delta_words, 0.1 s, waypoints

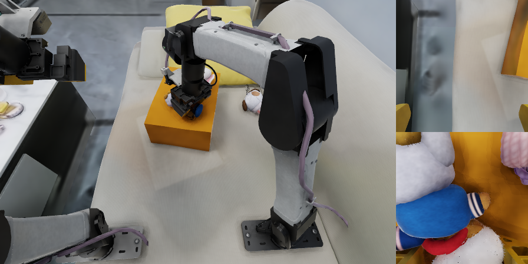R -18 431 403, -7 99 10, 73 -2 68, 52. L -294 248 310, -3 88 48, 100 -1 8, 94. Camera 559, 1 82 58, 100 -1 0

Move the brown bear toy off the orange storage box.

R left 2 up 10 near 3 tipnear 1 tipleft 1 close 12 L right 0
